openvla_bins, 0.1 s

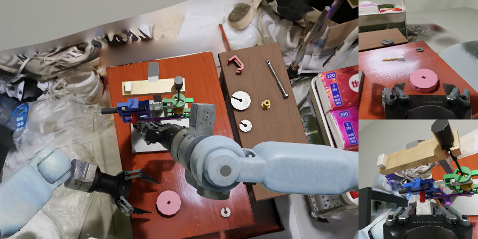R -76 10 1075, -49 -21 85, 86 5 51, 28. L -67 213 1314, 85 33 42, -22 93 -29, 80. Camera 1352, 0 -30 -95

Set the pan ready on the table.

128 128 128 128 128 128 70 130 128 129 128 128 128 196
